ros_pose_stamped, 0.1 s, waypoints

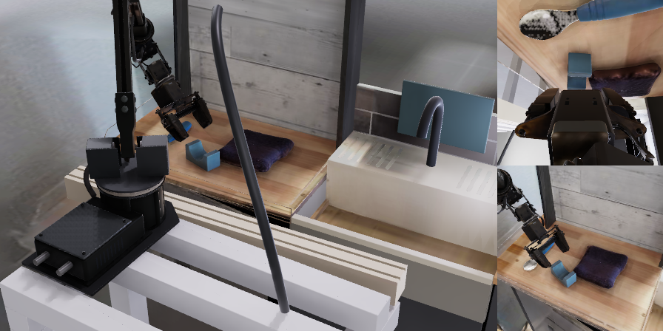R 268 88 60, -11 -69 -72, 99 -16 0, 50. Camera -679 -615 708, 72 45 -53, 53 -85 0
pose: {position: {x: 0.2680, y: 0.0875, z: 0.0605}, orientation: {x: 0.707, y: 0.600, z: -0.284, w: 0.243}}
gripper: {position: 0.0500}

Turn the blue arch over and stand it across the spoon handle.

pose: {position: {x: 0.2680, y: 0.0880, z: 0.0575}, orientation: {x: 0.726, y: 0.571, z: -0.300, w: 0.237}}
gripper: {position: 0.0508}
